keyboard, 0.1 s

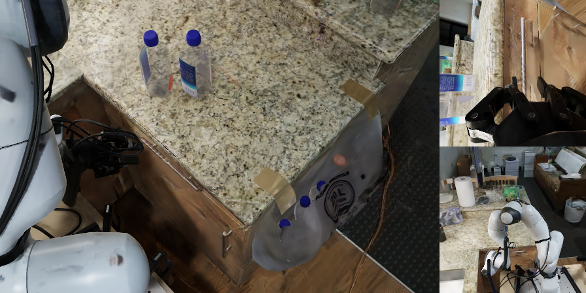R -202 917 514, 89 39 24, -30 90 -32, 42. Camera 854, 0 86 50, 100 0 0

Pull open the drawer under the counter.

> d5 f3 w1 x4
